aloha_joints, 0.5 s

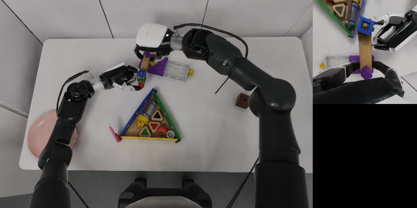R joints -73 -24 69 36 -11 -26 15, 541 39 182, -2 14 -99, 28 95 12, 21, tips -11 132 169, -8 176 167, -14 119 104, -35 126 109, -55 129 107. L joints -36 26 -25 35 -23 -6 -48, 470 68 113, -53 -83 -14, 84 -54 -1, 14, tips 2 133 172, 0 169 169, 10 120 106, 31 124 110, 49 127 105. Camera 150 -7 849, 32 2 -95, -2 -100 -3
[-0.631, 0.457, -0.445, 0.619, -0.400, -0.111, -0.839, 0.15, 0.002, 0.133, 0.172, 0.000, 0.169, 0.169, 0.010, 0.120, 0.106, 0.031, 0.124, 0.110, 0.049, 0.127, 0.105, -1.272, -0.410, 1.206, 0.627, -0.201, -0.451, 0.265, 0.21, -0.011, 0.132, 0.169, -0.008, 0.176, 0.167, -0.014, 0.119, 0.104, -0.035, 0.126, 0.109, -0.055, 0.129, 0.107]

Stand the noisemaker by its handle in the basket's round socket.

[-0.632, 0.457, -0.445, 0.619, -0.400, -0.111, -0.839, 0.48, 0.003, 0.121, 0.175, 0.001, 0.180, 0.172, 0.010, 0.120, 0.106, 0.031, 0.124, 0.110, 0.049, 0.127, 0.105, -1.277, -0.414, 1.219, 0.630, -0.190, -0.448, 0.256, 0.00, -0.011, 0.132, 0.169, -0.008, 0.175, 0.167, -0.014, 0.119, 0.104, -0.035, 0.126, 0.109, -0.055, 0.129, 0.106]
